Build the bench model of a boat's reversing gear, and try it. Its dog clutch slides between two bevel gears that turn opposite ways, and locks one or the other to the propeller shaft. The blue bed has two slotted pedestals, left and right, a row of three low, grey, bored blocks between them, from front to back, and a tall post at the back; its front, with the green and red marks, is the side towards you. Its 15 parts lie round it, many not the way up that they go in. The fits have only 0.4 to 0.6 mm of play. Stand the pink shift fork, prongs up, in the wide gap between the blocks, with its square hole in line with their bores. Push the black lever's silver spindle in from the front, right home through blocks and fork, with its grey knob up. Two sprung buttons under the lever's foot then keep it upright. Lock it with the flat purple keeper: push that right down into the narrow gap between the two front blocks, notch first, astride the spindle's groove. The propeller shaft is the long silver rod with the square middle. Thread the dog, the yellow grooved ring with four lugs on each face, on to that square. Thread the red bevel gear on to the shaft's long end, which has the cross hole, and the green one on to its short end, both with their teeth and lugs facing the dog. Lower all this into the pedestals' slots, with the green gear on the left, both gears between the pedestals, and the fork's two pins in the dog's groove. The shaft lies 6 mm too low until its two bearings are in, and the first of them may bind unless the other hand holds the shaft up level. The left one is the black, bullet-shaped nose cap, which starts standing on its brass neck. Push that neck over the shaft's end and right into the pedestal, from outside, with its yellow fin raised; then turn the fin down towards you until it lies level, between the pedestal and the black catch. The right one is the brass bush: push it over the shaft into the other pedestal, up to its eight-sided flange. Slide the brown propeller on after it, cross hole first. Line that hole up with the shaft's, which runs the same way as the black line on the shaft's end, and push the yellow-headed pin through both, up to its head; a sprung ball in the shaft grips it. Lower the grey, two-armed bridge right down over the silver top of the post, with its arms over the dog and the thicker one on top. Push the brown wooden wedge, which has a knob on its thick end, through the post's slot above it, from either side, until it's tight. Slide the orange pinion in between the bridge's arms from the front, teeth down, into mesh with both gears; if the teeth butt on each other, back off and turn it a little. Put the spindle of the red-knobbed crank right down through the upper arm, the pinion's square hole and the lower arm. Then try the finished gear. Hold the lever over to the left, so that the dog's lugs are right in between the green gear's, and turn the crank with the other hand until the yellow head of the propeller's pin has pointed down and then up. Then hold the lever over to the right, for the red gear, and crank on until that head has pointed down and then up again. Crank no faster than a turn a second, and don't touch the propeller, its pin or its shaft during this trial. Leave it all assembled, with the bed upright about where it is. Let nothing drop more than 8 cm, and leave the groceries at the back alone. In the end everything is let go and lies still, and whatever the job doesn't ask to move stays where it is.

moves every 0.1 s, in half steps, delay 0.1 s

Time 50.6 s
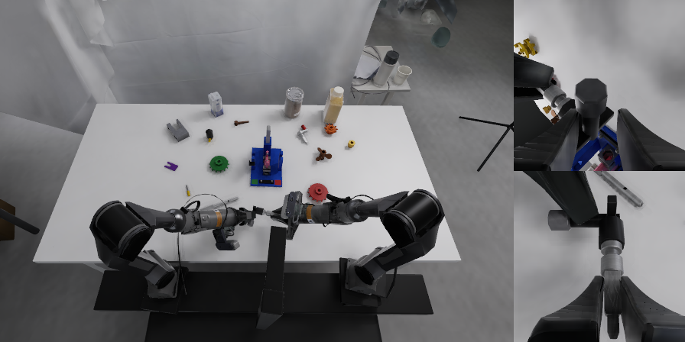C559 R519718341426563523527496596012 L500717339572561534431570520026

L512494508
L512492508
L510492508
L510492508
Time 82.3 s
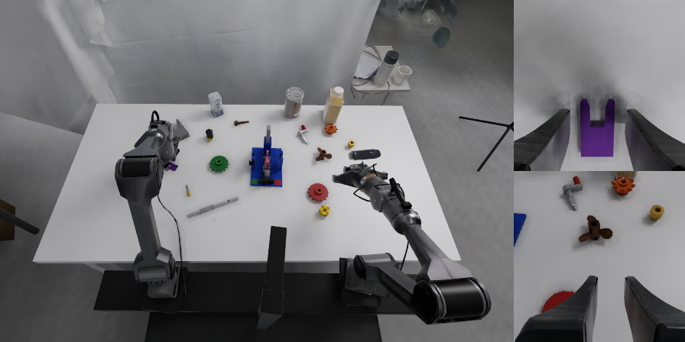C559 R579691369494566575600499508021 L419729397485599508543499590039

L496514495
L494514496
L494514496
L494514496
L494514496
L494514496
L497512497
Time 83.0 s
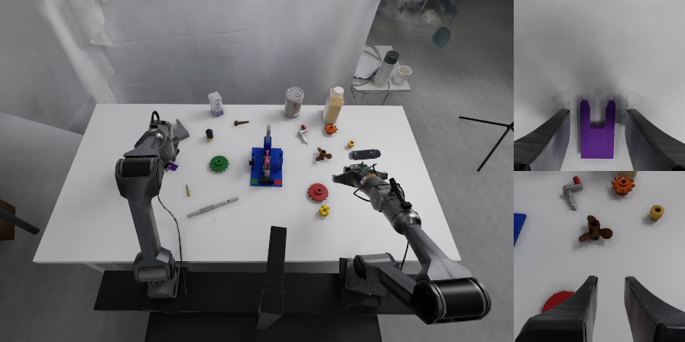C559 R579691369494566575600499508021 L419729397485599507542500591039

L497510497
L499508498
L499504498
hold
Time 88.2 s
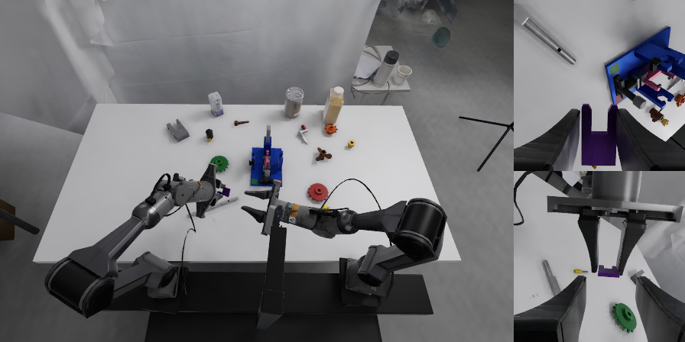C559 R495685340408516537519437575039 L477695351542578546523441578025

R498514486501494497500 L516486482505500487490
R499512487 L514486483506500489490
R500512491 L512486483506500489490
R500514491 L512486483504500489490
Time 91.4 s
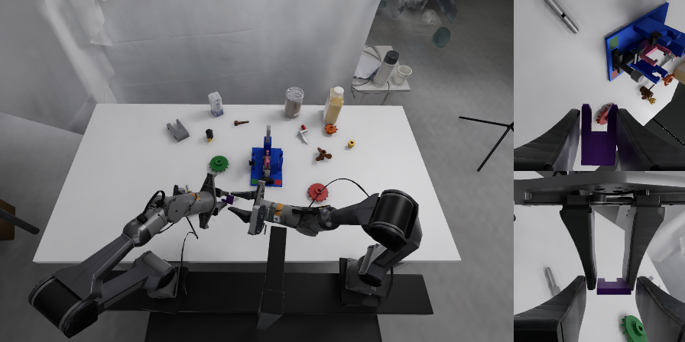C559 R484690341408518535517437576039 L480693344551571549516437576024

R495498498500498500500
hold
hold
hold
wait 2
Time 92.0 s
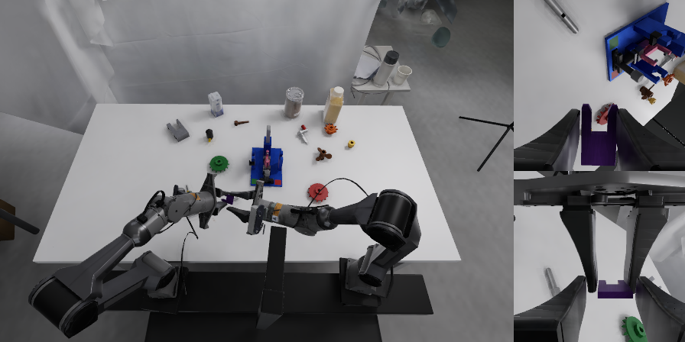C559 R484690341408518535516437576039 L480693344551571549516437576024

hold
hold
hold
hold
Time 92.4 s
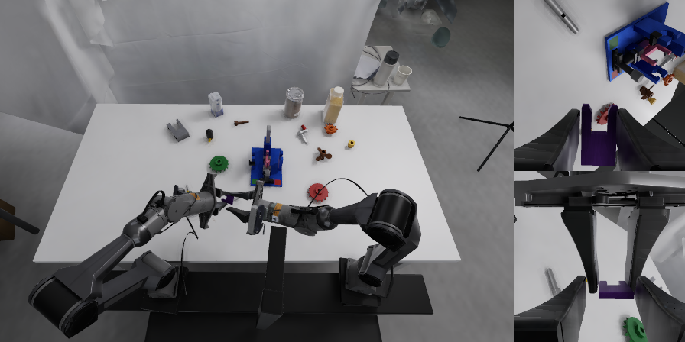C559 R484690341408518534516437576039 L480693344551571549516437576024

R498498501500500500461
R498498501502500499461
R499500498502500499475
R499500498502500499475
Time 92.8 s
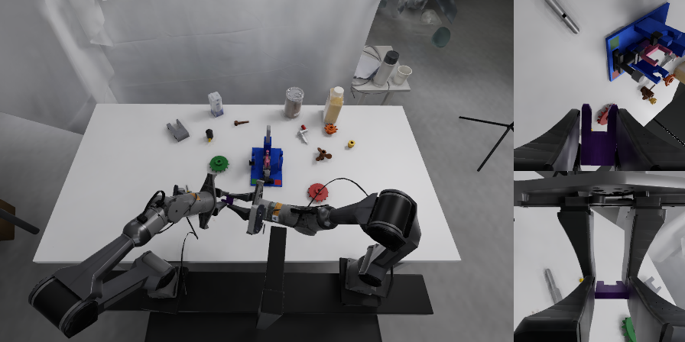C559 R484690342408518535517437576025 L480693343551571548516437576024

R499500498502500499476
hold
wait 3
L500500500500500500514
L500500500500500500510
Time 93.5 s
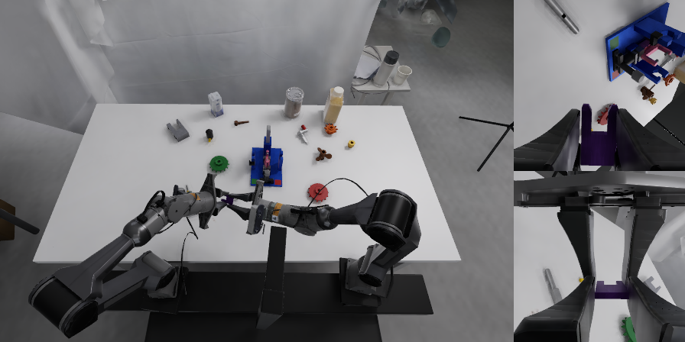C559 R484690341408518535517437576025 L480693343551571548516437576025

L500500500500498500507
R503500505
R503500505
R503500505
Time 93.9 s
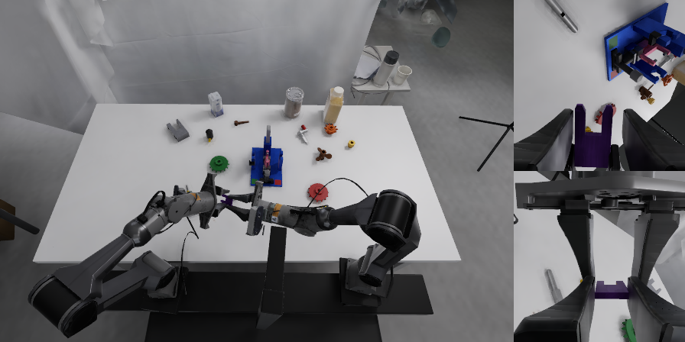C559 R483690341408518534516436575025 L480692344551571549515437576034

L489490494499502503500
L480480490500504504500
L471468480502506508500
L465458472503506507500
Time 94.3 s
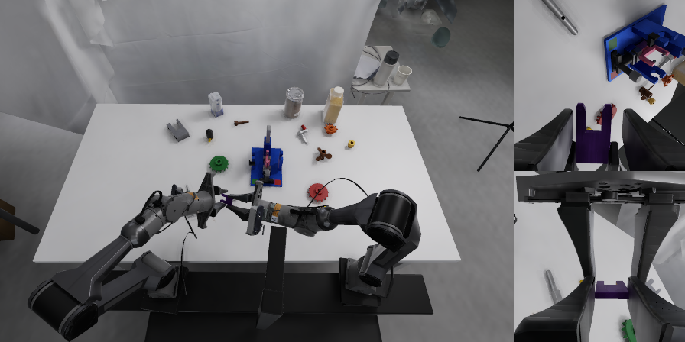C559 R483689341408517534516436576025 L478689343551571549517436575034

R499504518492506497490 L469474486508510512500
R498508534485510496490 L472492502511514519500
R495510555475518494490 L478502519519518527500
R492510568467522491490 L483504530522520528500
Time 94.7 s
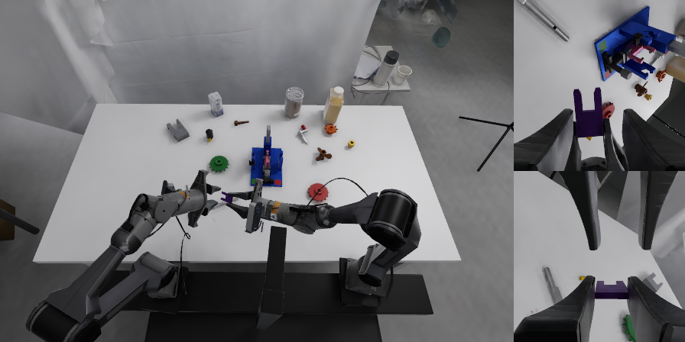C559 R483690344409520536518440578025 L474685342549570552524432569034

R492514574462524489490 L482508537525522530500
R497516574460526490490 L481508540526522532500
R501516570460528490490 L479506541526522532500
R504514566461528492490 L477508541524522533500
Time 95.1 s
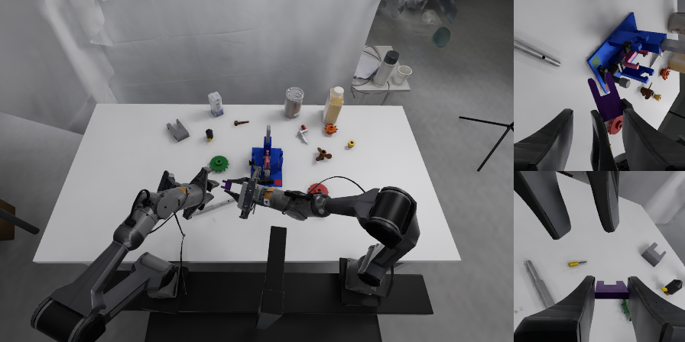C559 R482691357417535544528458586025 L471685348544569557545428553034

R508512565461530492490 L476508544523522536500
R511510563461530492490 L478508543523522536500
R516510559464532493490 L477506541523522536500
R519510555464532493490 L475508540522522538500
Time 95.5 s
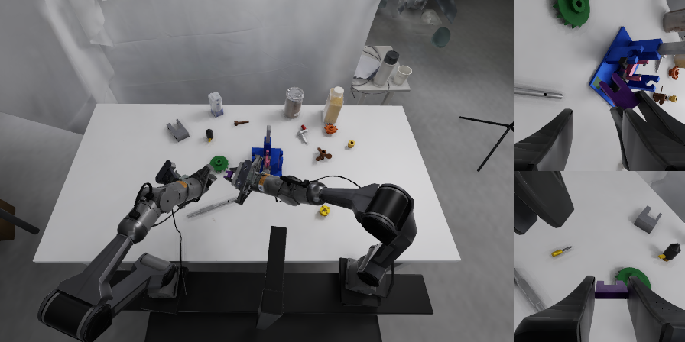C559 R483692367427548549542475587025 L468686355539569561563432537034

R522510552465534492490 L475508540522522538500
R523510551464536494490 L474508539520522539500
R528510547464536494490 L472508539519522537500
R529510544464536494490 L472508539518522538500
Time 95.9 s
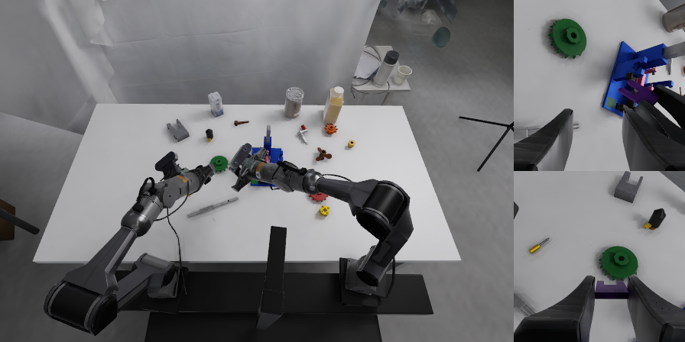C559 R486693375437559552556487582025 L464686361533568565578442522034

R531510539468536493490 L471510538518522540500
R534510535469538495490 L473508537518522538500
R537512532469540495490 L470510536516522539500
R538514531471538494490 L470510536514522540500
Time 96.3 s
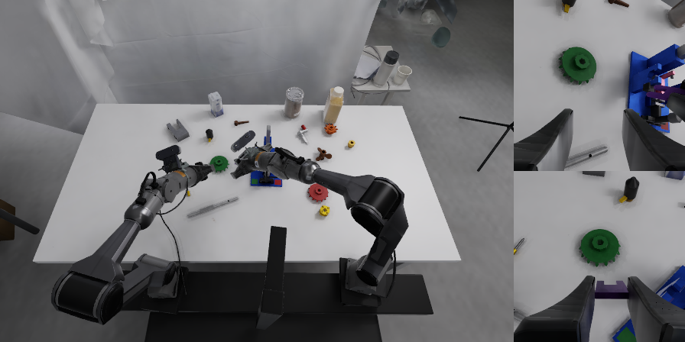C559 R491694381451570552572499570025 L460688367527568568591458505034

R540514525470538492490 L471510533514522540500
R541514523472538491490 L469508534515522542500
R542516520472540491490 L469508534515522542500
R543518517472540493490 L469508532512522541500
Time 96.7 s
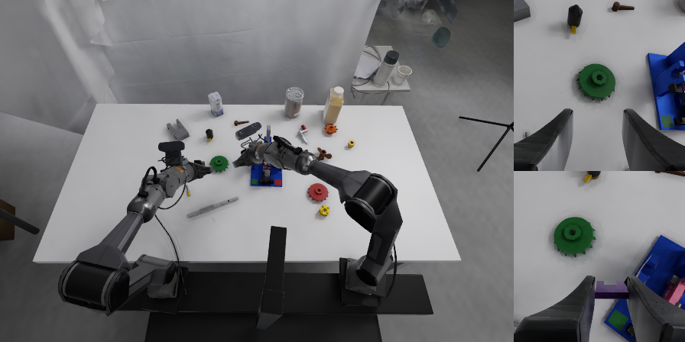C559 R497695386465579550585506552025 L456689372521568570597479491034

R546520514473542490490 L475508527509518533500
R548520513475542489490 L479508521505514526500
R548520509477542489490 L486508513503506516500
R550520508477540489490 L490506507502502508500
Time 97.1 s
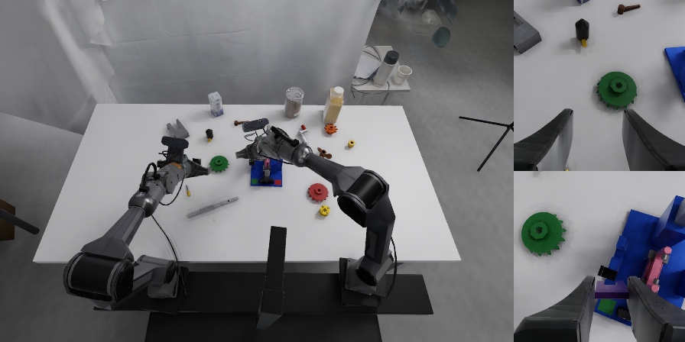C559 R505698389482588543596507526025 L452690376517567572598499479034

R551522505477540489490 L494504505
R550524503478542486490 L496506502
R542530500482534489490 L496506502
R532536498486524489490 L496506502
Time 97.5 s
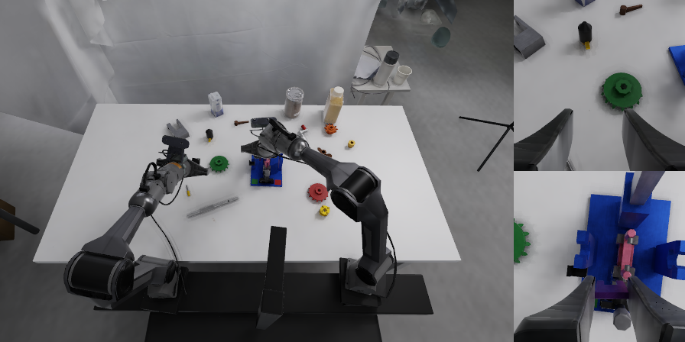C559 R512701390497593535600503502025 L451689376516567573598501478034

R521528497492514493490 L498506501
R511526499496506495490 L498504501
R506524499
R504526498
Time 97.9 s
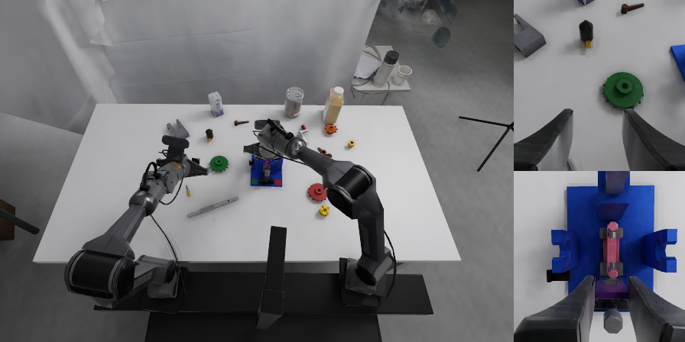C559 R513705389501595533600501496025 L451690377516567573598501479034

R504528498
R502524499
R502524499
R502524499
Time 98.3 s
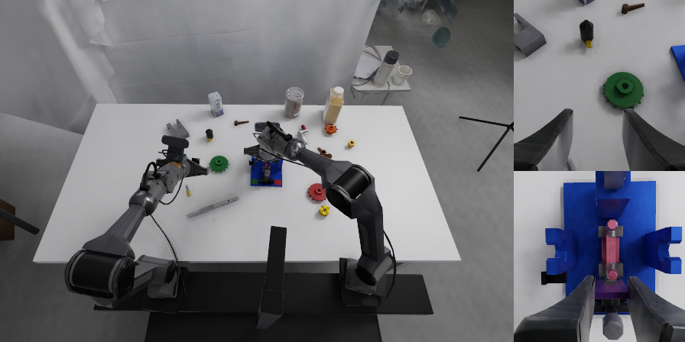C559 R514708389501595532600500496025 L451690377516567573598500479034

R504524498
R503518497
R501512497
R502510499
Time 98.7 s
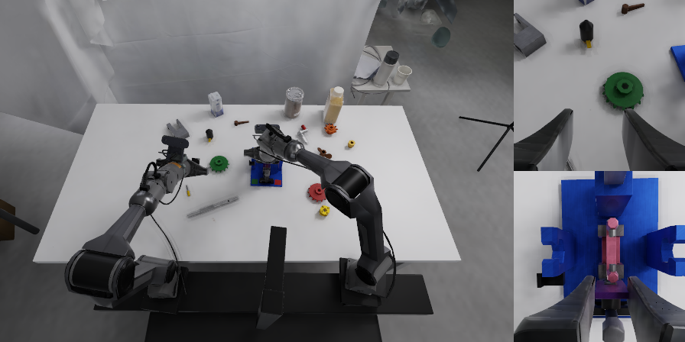C559 R514710389501595532600500496025 L451690377516567573598500479034

R502508499
R501508497
R502506499
R502506499
R501504497
R501504497
hold
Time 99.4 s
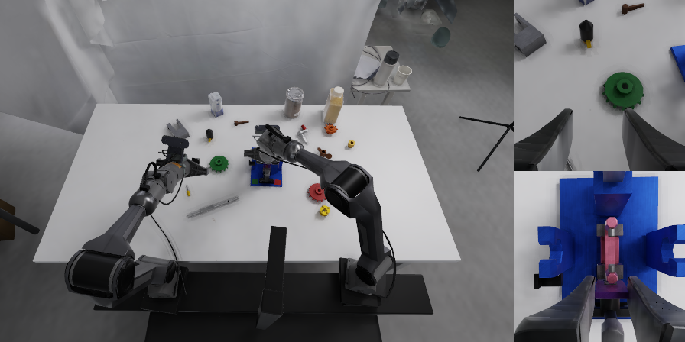C559 R514711389502595532600500496025 L451690377516567573598500479034

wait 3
R499502498
R498502496502498499490
R499506498
R500508500
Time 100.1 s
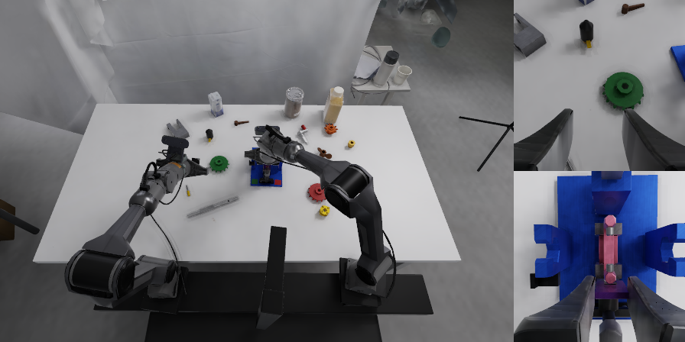C559 R515712389502595532600499497025 L451690377516567573598500479034

hold
hold
hold
hold
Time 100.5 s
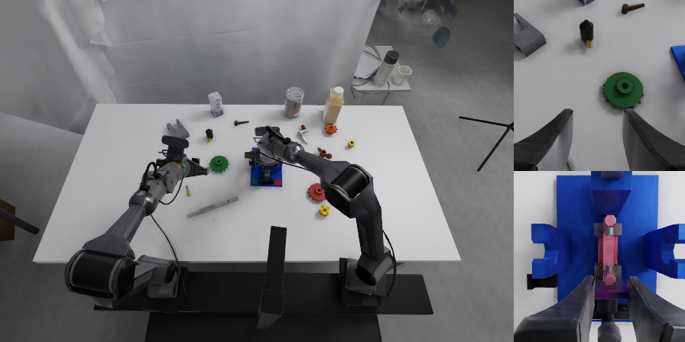C559 R514713389502594533600499497025 L451690377516567573598500479034

R497502497498500501490
R496504495497502503490
R496510495
R497514497
R497518499498500501490
R499518498
R499518498
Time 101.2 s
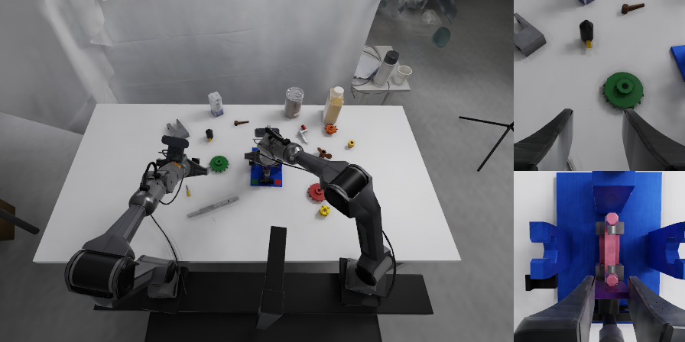C559 R514714389501595533600499497025 L451690377516567573598500479034

R499518498
R499520498
R500520500
R502516499
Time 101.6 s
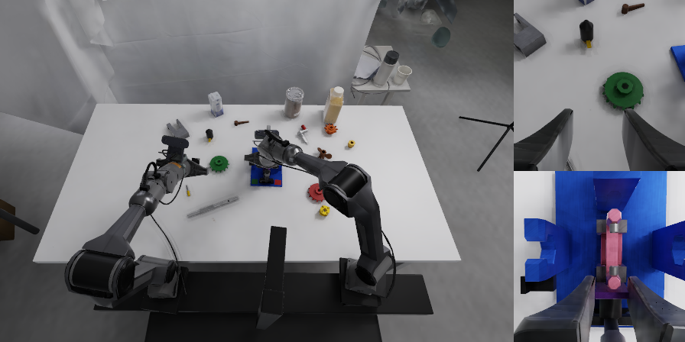C559 R514717389501595532600500497025 L451690377516567573598500479034

R499516498
R499518498
R500520496
R502520495497500499490
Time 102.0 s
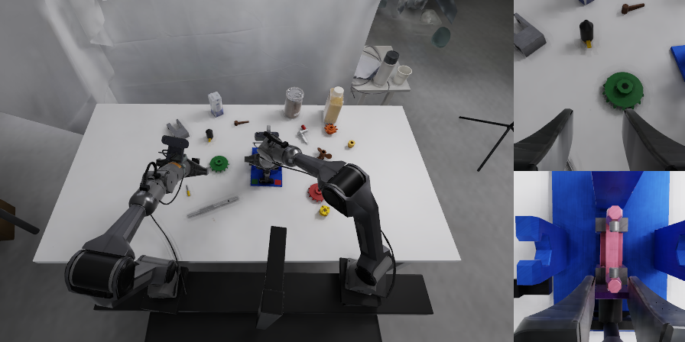C559 R514720389501595532600500497025 L451690377516567573598500479034

R502514495
R505516491494500496490
R505518487494502496490
R508522483491502495490
R510524482490502493490
R510528480489502494490
R511532477488502492490
R512536474486504493490
R512534474486504493490
R515540471485504491490
R516544468484502490490
R518546467482504490490
R500500500500500500490
hold
R501506497
R502506495
R502506495497502499514 L497508495495504504500
R502506495497502499509 L498516490493508508500
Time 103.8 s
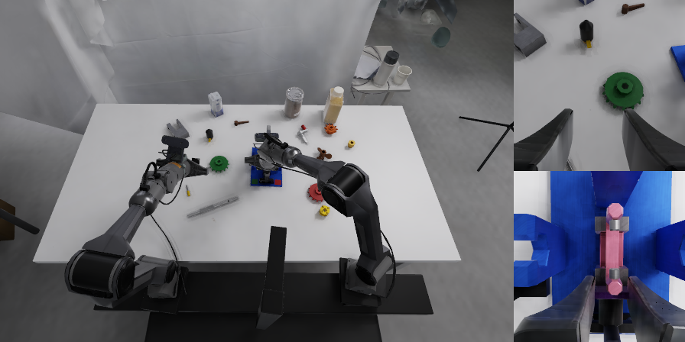C559 R514720389501595533600500497026 L451690377515567573598501479034

R499488487497500499507 L494532478484516518500
R496468482 L492546468478522523500
R502450475499494498500 L491554460473526528500
R506430471500488496500 L491556456471530529500
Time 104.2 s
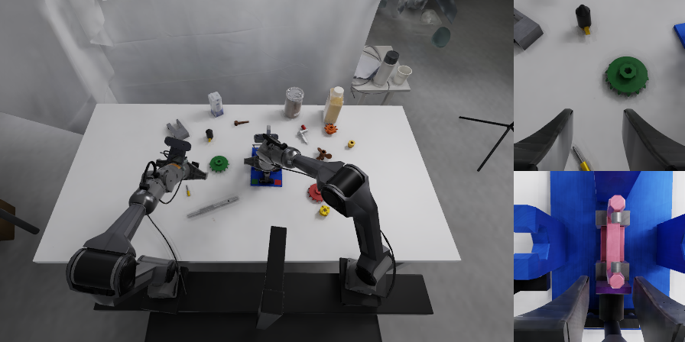C559 R514719387502595531600498497034 L450695374515574566594509468034

R508424470504474494500 L492556453471532527500
R511428466506464489500 L493554451470534525500
R513440466506458484500 L494550448469536523500
R515448465507456481500 L495548445470536521500
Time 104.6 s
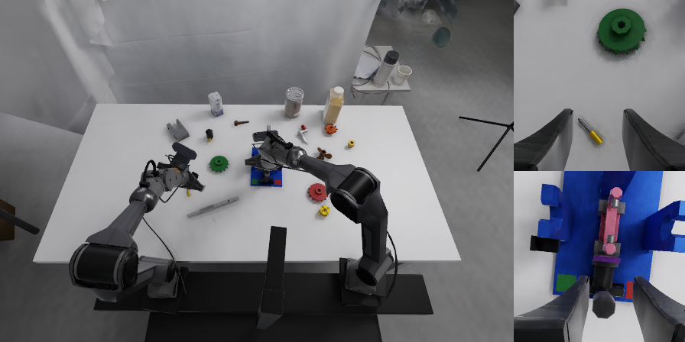C559 R515708382502594534599493514034 L448703367514585552585516450034

R518458463506456480500 L495544445469536519500
R522464461505456478500 L496542443470536516500
R524472462503456477500 L497538440469538514500
R526478461502456475500 L498536439471540513500
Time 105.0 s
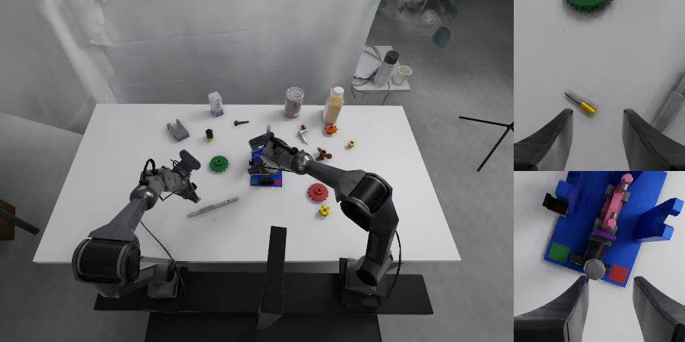C559 R518704376503593536592483535034 L447708361514591538574517434034

R529486462499456474500 L498532439470540512500
R528492461498458472500 L499530436469540510500
R531498462498458472500 L498528435469540505500
R531500462497458470500 L498524435470542503500
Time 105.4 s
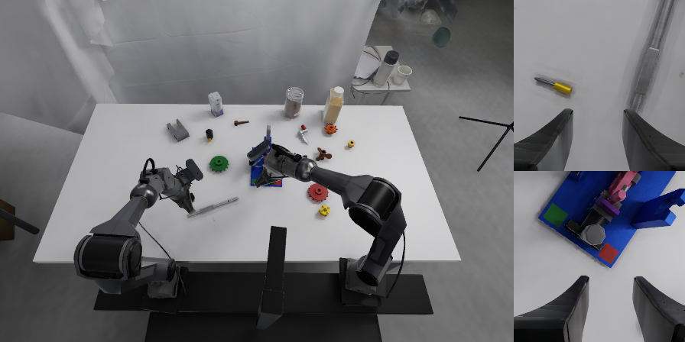C559 R522704370508593536578472556034 L447712353514596522556511418034

R534504464496460471513 L503518444474534501500
R534506464496460471513 L504514452478528499500
R535508466493462470507 L504510465484516499500
R535510466493462470500 L502506475488508499500
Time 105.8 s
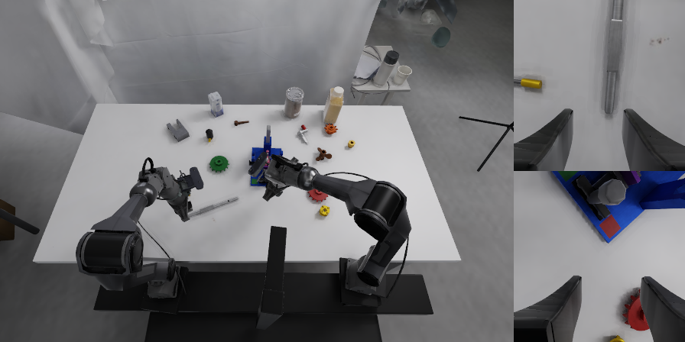C559 R528706363516592535555462575046 L446715347516598510540503408034

R536510468493462470500 L502504481491504500500
R538512467493462470500 L502504481491502500500
R539510469490462469500 L503504483493502499500
R539510469490462469500 L501504484493502499500
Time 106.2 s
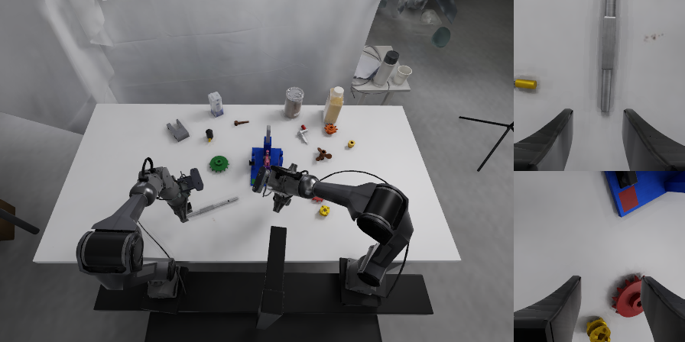C559 R533710358524591534531459586047 L446715346516598509539502408034

R539510471490462469500 L502502486494502501500
R539512471490462469500 L502502490
R540510473488462470500 L500500496
R541508474488462470500
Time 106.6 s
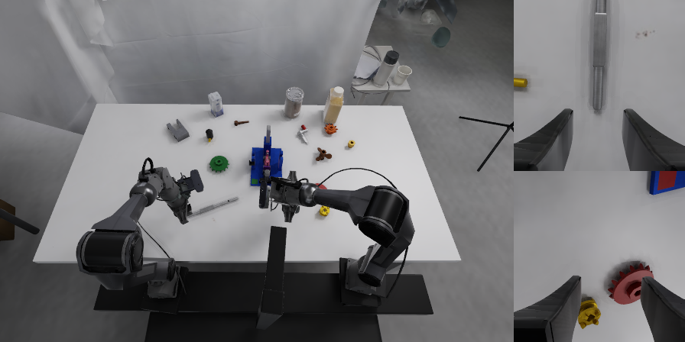C559 R540713353532588534504463593047 L447715345516599506538499408034

R542506476488462470500
R542506476488462470500
R542504476488462470500
R543504478488462470500
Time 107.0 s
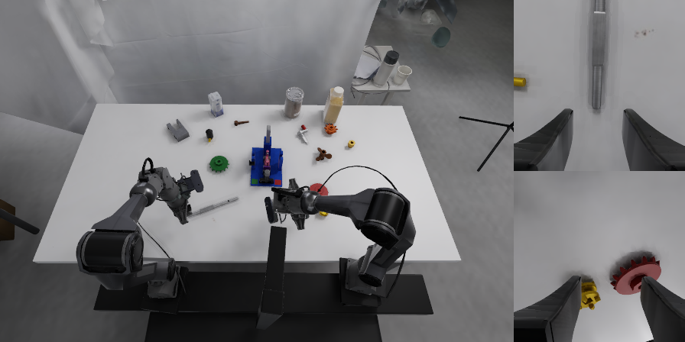C559 R545715349538586535481470593047 L447715345516599506538499408034

R542502481488462470500
R540500482487462471500
R538498482487464473500
R535496486489466476500
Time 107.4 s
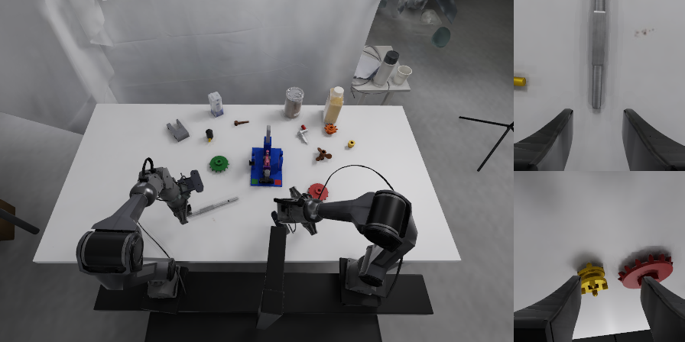C559 R551717346543582538458482589047 L446715344516599506538499408034

R526494490492474482500
R522492494492476484500
R519492493493478485500
R519492493493478485500
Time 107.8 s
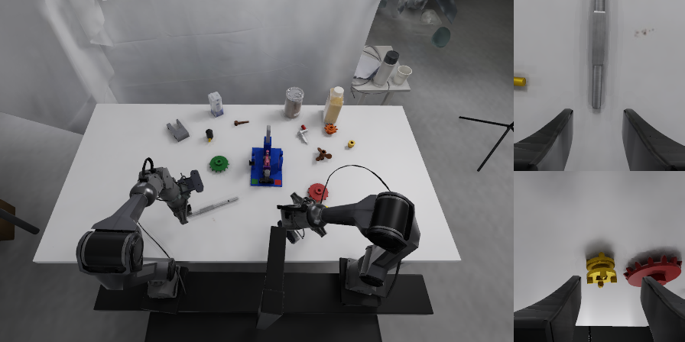C559 R555717344546580540443492582047 L446715344516599506538499408034

R520494495494480487500
R518492496494482487500
R516492497494480487500
R510492498497486493500
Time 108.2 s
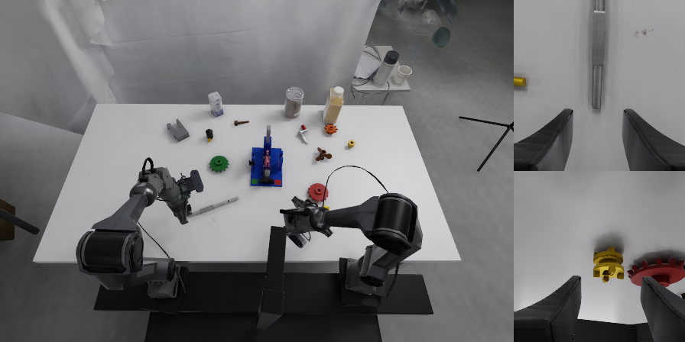C559 R558717343547578542434499575047 L446715344516599506538499408034

R506494499498492496500
R504494500
R503494501
R503494501
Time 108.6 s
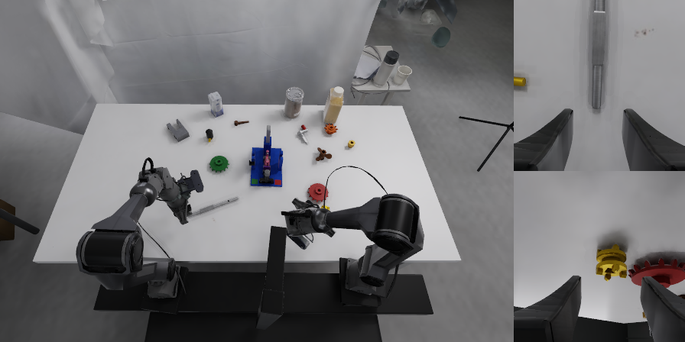C559 R559717343547577543431502572047 L446715344516599506538499408034

R501494502
R503496501
hold
hold
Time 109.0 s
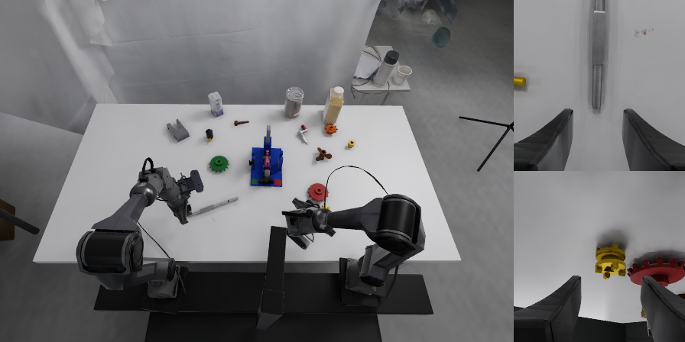C559 R559716343546577543430502572047 L446715344516599506538499408034

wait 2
L498500505502502499500
L498500510504502498500
L498500510
L498500510
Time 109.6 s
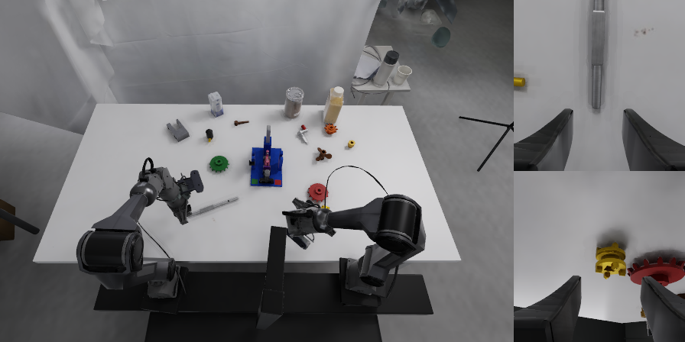C559 R559716343546577543430502572047 L446715344516599505537499407034

L500498509
L500498509
L500498509
L500498509
